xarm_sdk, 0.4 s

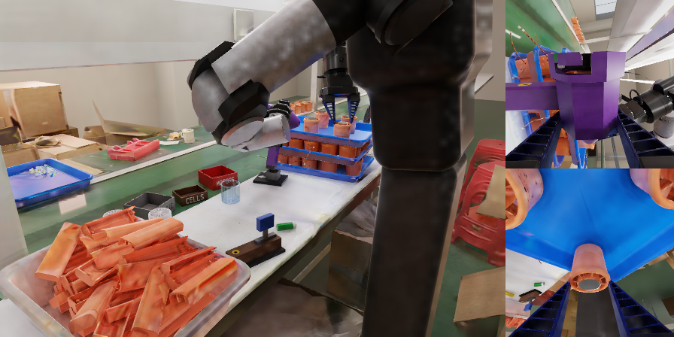R 246 -299 198, -24 24 -94, -72 -69 0, 53. L 366 -151 212, 38 -92 -8, -9 -12 99, 68. Camera -192 761 439, 57 -75 -34, -80 -60 -1
right.set_servo_cartesian([246.2, -299.1, 198.0, 179.8, 19.8, -46.1])
right.set_gripper_position(437)
left.set_servo_cartesian([366.2, -151.0, 212.0, 94.6, -7.2, 21.7])
left.set_gripper_position(559)

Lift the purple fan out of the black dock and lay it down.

right.set_servo_cartesian([264.8, -276.9, 251.5, 179.3, 16.2, -46.3])
right.set_gripper_position(96)
left.set_servo_cartesian([284.1, -120.5, 164.9, 112.5, -27.2, 1.1])
left.set_gripper_position(221)
